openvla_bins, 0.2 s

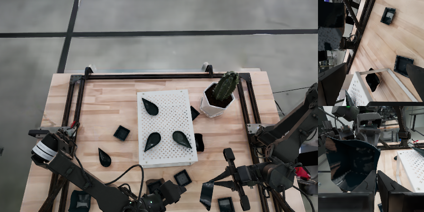R 178 251 621, -96 24 12, -15 -86 49, 1. L 61 309 656, 80 2 60, -46 67 58, 79. Camera 914, 0 -39 -92

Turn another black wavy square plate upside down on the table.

128 128 128 128 128 128 0 134 127 120 138 150 112 255
